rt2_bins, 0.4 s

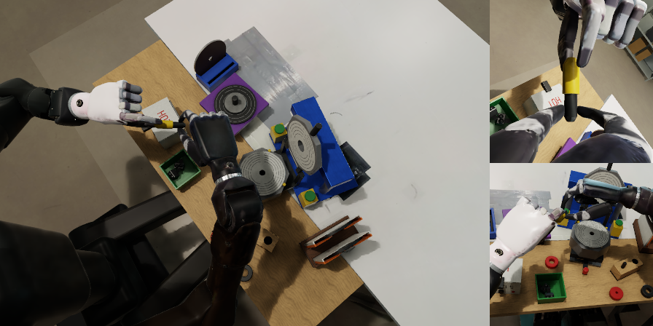R 415 111 284, -40 78 -48, 52 63 58, 11, tips -19 89 179, -20 122 189, -27 87 128, -44 92 126, -64 97 121. L 376 128 301, 69 -58 -42, 21 -40 89, 31, tips -2 101 164, -4 155 169, 13 111 115, 30 104 112, 46 110 111. Camera 399 -187 917, 13 24 -96, 85 -52 -1

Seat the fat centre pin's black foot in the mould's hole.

0 128 128 128 128 128 128 255 128 128 128 128 128 128 128 128 128 128 128 128 128 128 128 133 124 126 128 128 128 153 128 128 128 128 128 128 128 128 128 128 128 128 128 128 128
